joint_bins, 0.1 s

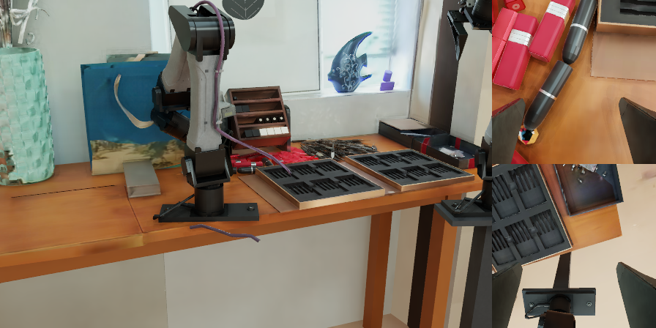R joints -12 85 110 -87 -6 -9, 273 -354 304, 48 0 -87, -2 -100 -1, 87. L joints 25 84 35 -40 58 90, 235 283 35, 37 -76 -53, -90 -43 -2, 85. Camera -1015 268 444, 95 -3 -31, -4 -100 0

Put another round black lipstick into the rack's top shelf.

128 128 128 128 128 128 255 128 129 127 129 128 128 249
